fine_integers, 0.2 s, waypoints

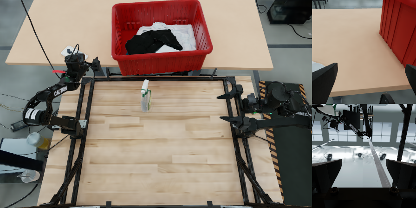R 2 -236 336, 0 100 -6, -100 0 -2, 80. L 401 398 151, 93 -15 -34, -15 -99 0, 79. Camera -297 25 1002, 43 -1 -90, -1 -100 0
202,-23602,33616,-12568,12364,11662,7980,40064,39847,15109,24931,-1931,17504,7876

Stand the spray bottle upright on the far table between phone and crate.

204,-23602,33610,-12570,12365,11659,7980,32699,25896,15102,22109,-6301,16322,7973
